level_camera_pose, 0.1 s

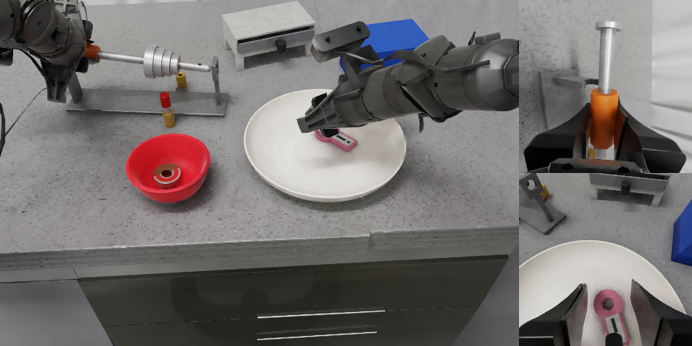R 86 431 536, -37 67 64, 86 -1 51, 47. L -274 384 623, -8 69 72, 14 -71 69, 24. Camera 480, -2 72 69, 100 2 0
R521608384463567564586499551047 L432596406492569572514429569024

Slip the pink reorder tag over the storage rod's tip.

R521608384463567564586499551048 L433596406492569572514429569000
